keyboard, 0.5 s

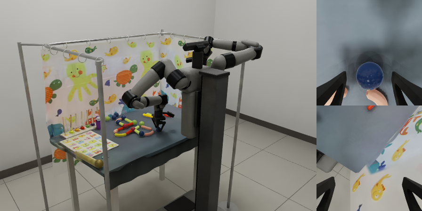R 276 461 1879, -19 96 22, 18 -18 97, 89. L 1 794 1723, 0 100 -1, 35 -1 -94, 61. Camera 821, 0 34 94, 100 0 0

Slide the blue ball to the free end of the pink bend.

L> d3 f1 l1
